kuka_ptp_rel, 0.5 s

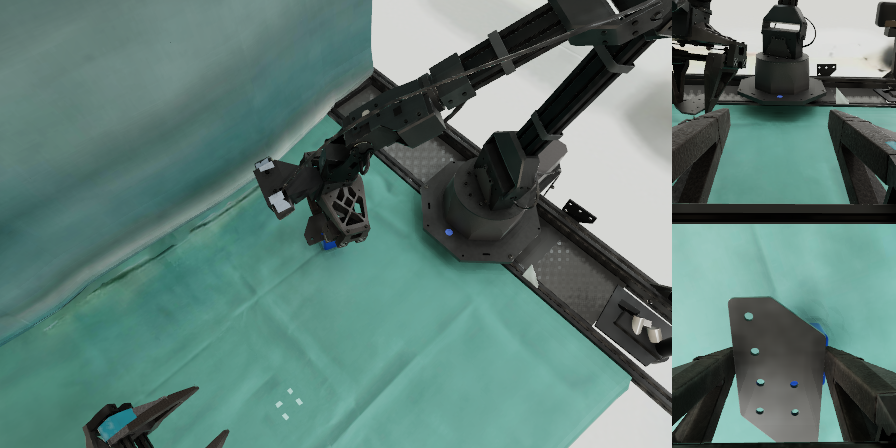R joints -33 -15 49 5 40 -18, 143 -219 103, 10 27 -96, 95 -31 1, 47. L joints 3 7 64 4 -81 -2, 12 71 207, 0 -98 17, -100 0 1, 56. Camera -112 -27 724, 34 -30 -89, -67 -74 -1

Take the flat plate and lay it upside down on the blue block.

R: PTP_REL {A1 -1.31, A2 4.55, A3 0.63, A4 0.57, A5 -2.91, A6 -0.88}
R: GRIP(33.8)
L: GRIP(56.4)
